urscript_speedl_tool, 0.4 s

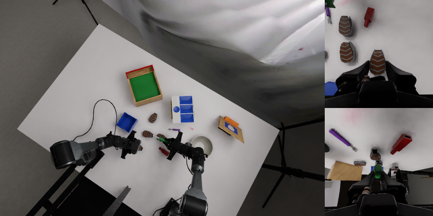R 27 1098 16, -67 67 32, -41 3 -91, 17. L -155 1143 -12, 42 89 -17, -38 0 -93, 42. Camera 1187, 0 98 19, 100 0 0

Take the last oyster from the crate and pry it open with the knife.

speedl(in_tool([0.004, -0.001, -0.001, 0.00, 0.00, 0.01]), a=5) # right
rq_move(255) # right
speedl(in_tool([-0.011, -0.003, 0.027, 0.00, 0.00, 0.00]), a=5) # left
rq_move(255) # left
